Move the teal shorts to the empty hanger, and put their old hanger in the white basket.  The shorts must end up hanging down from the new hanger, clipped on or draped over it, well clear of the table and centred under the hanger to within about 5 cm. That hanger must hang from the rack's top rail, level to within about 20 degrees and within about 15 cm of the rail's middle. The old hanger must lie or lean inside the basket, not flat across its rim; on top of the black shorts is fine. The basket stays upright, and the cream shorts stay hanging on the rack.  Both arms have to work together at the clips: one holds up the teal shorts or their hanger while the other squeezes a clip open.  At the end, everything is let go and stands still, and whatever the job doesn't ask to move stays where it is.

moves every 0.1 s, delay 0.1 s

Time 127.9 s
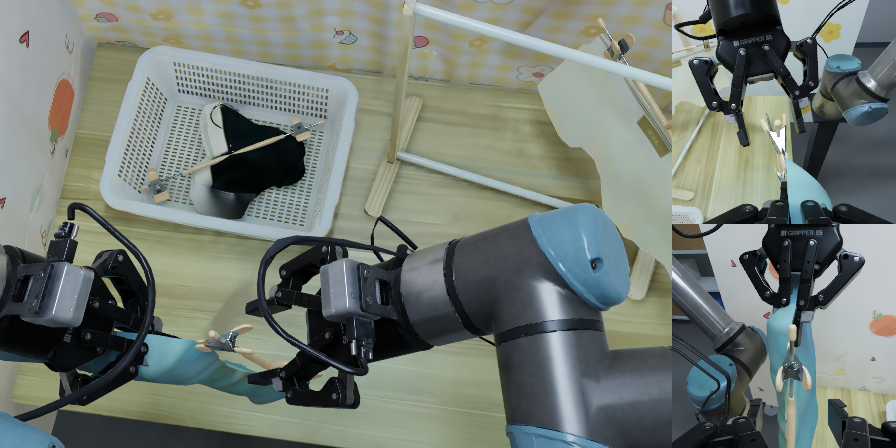C573 R481689278422562490493507600058 L466684277562577487483498402006

R489509496
R494505498
R497503499
R499502499
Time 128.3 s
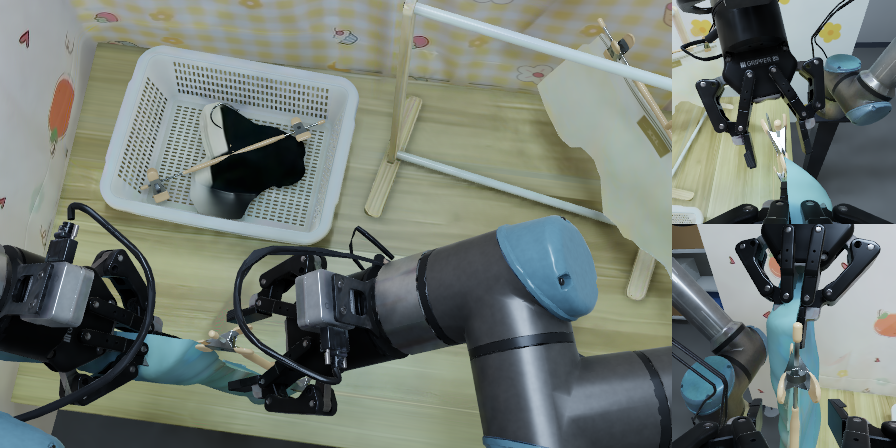C573 R477692277422562490493507600058 L466684277562577487483498402006

hold
hold
hold
hold
R500500500500500500460
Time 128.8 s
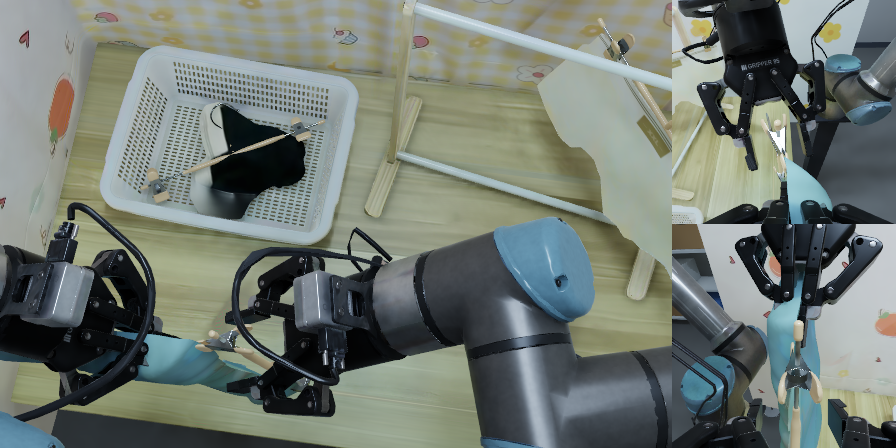C573 R477692277422561490493507599058 L466684277562577487483498402006

R500500500500500500460
R500499500500500500460
hold
R500499500500500500460
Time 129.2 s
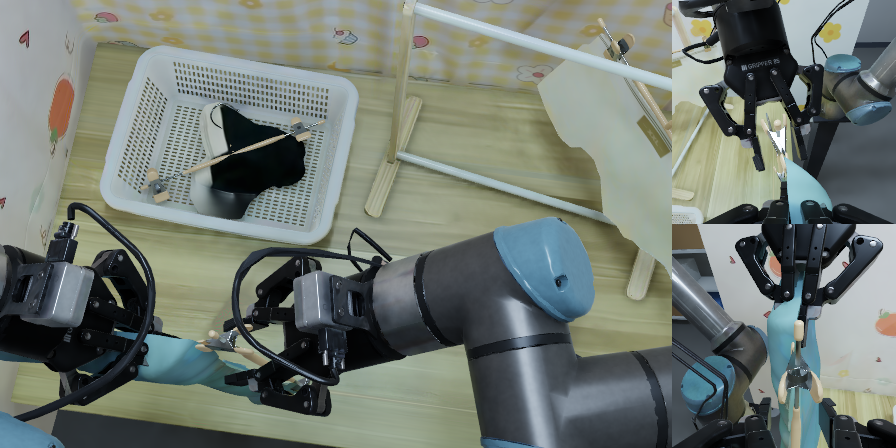C573 R477692277422561490493508599035 L466684277562577487483498402006

R500499501500500500472
R500499501500500500482
R500500501500500500482
R500500501500500500492
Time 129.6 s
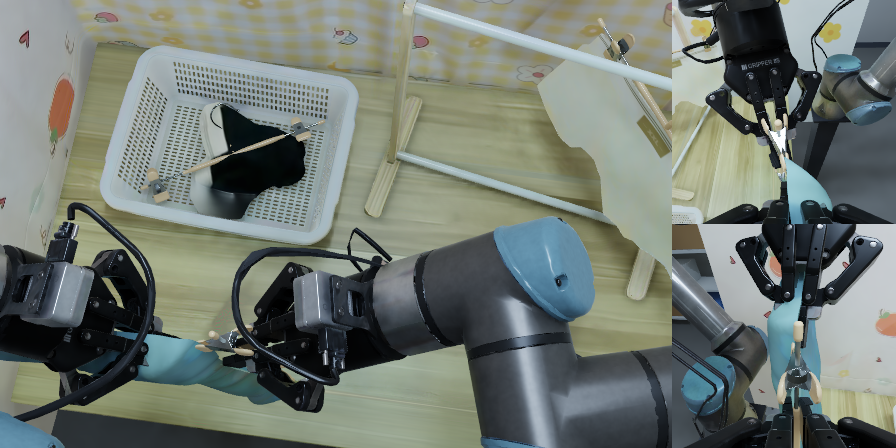C573 R477692277422561490493508599009 L466684277562577487483498402006

R500500500500500500492
R500500500500500500492
R500500501501505500492
R500500501502510500492
R500500501504515499492
R500501501504518499492
R500501500504515499492 L500501500500500500533
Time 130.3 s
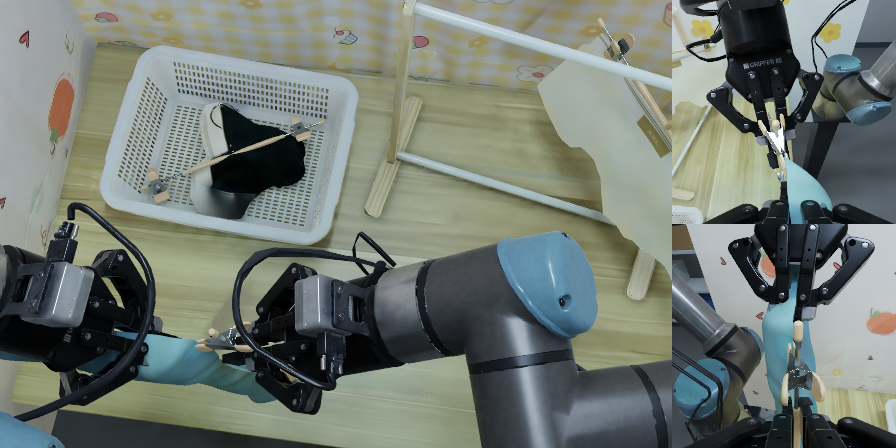C573 R477692278421562496500506600009 L466684277562577487483498402006

R500501500503510500492 L500501500500500500533
R500500500502506500492 L500500500500500500533
R500500500501503500492 L500500500500500500533
L496495500500500500524
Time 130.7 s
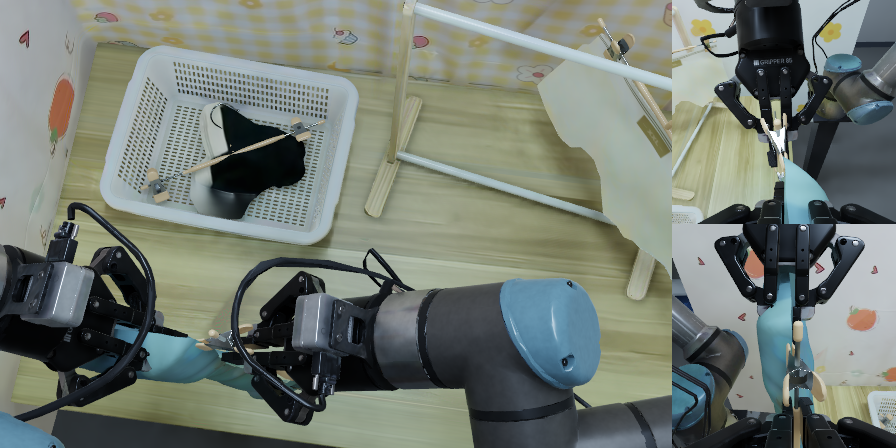C573 R477692278422562506510503599009 L466684277562577488483498402023

L492491501500500500510
L489486502
L487483503
L486482503
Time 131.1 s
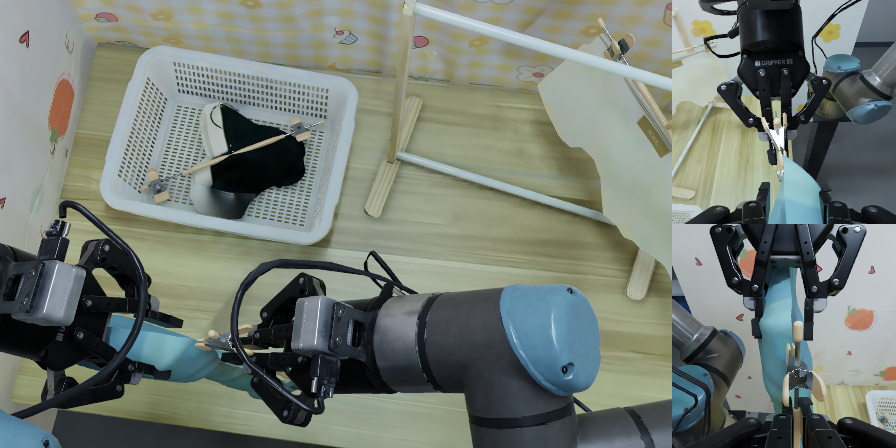C573 R477692278422562507511503599009 L465682277562577488483498402039

L485481503
L485482503
L487484503
L488485503503498499500
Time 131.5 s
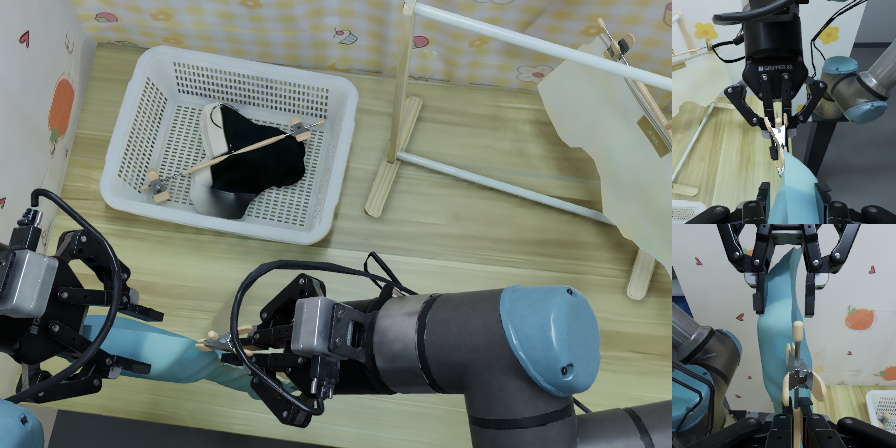C573 R477692278422562507511503599009 L461678278562577488483498402039

L490486503505496499500
L490487503507494499500
L491488503507494499500
L491488503508493499500
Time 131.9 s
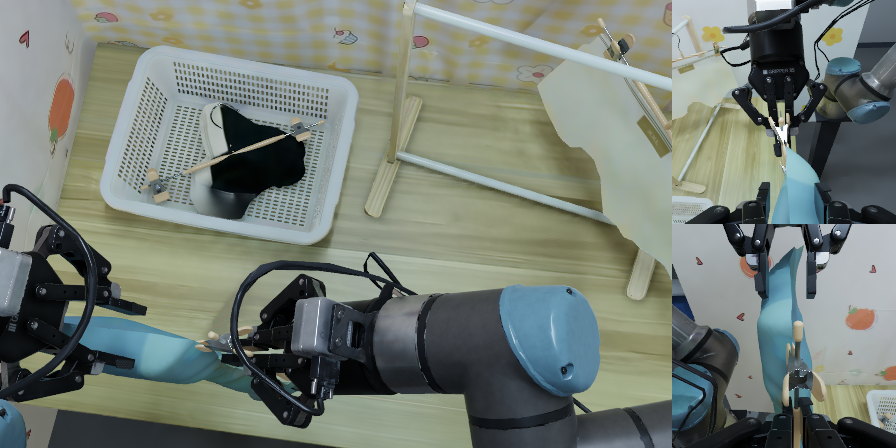C573 R477692278422562506511503599009 L459675279563577491485501401039

L492490503507494499500
L493491502506495499500
L494493502505495499500
L494493502505496499500
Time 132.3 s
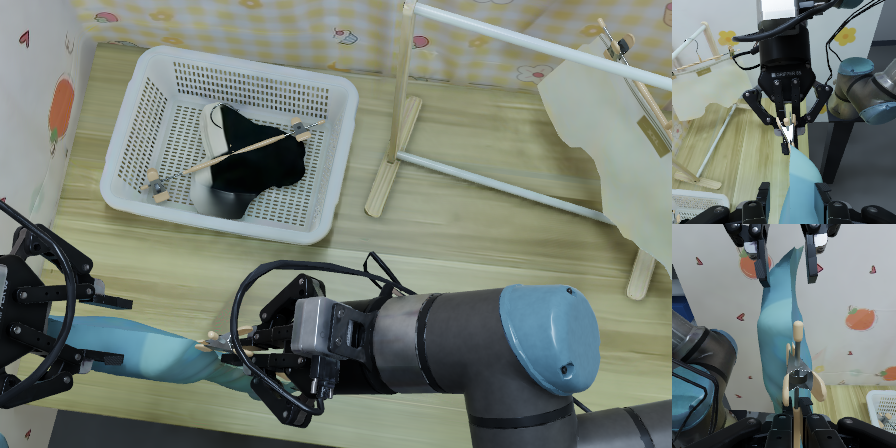C573 R477692278422562506511503599009 L457672280564577499490507401039

L495494502505496499500
L495494501505496499500
L496494501504497499500
L496495501504497500500
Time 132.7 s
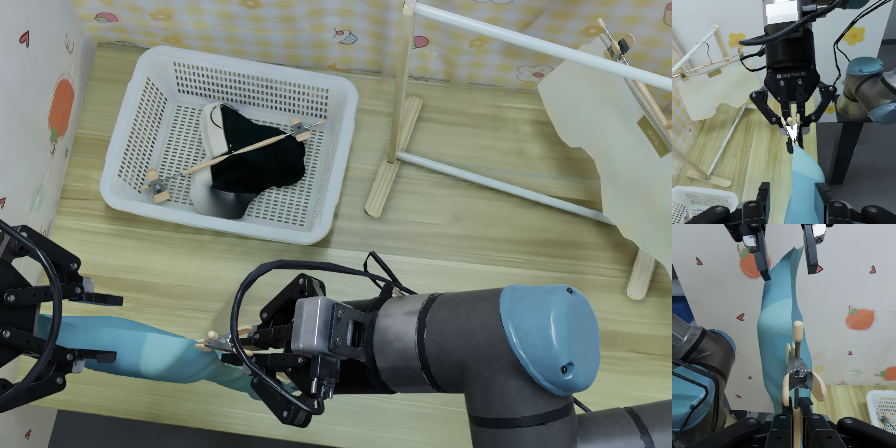C573 R477692278422562506511503599009 L455671280565576504494511401039

L497495501503497500500
L497496501503498500500
L497496501503498500500
L497497501503498500500
